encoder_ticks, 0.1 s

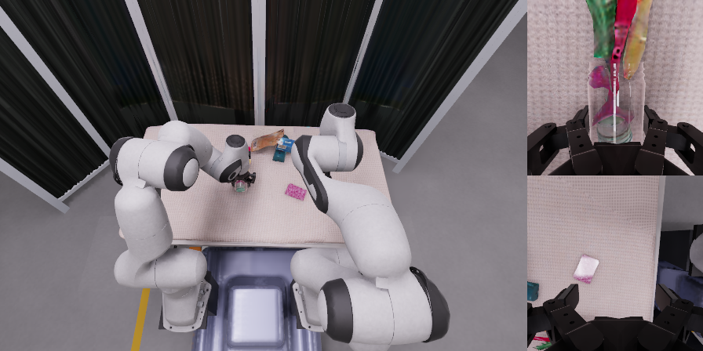R joints 0 -40 0 -153 0 111 46, 326 -247 305, -3 0 -100, -100 1 3, 85. L joints 0 21 -21 -139 19 158 -81, 443 56 29, 0 0 -100, -2 -100 0, 54. Camera -194 -38 1204, 50 -1 -86, 0 -100 1
2047,1597,2054,306,2053,3315,2570,85,2047,2288,1812,464,2268,3843,1125,54

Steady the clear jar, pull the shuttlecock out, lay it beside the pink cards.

2047,1597,2054,306,2053,3315,2570,85,2049,2286,1810,464,2265,3840,1127,14
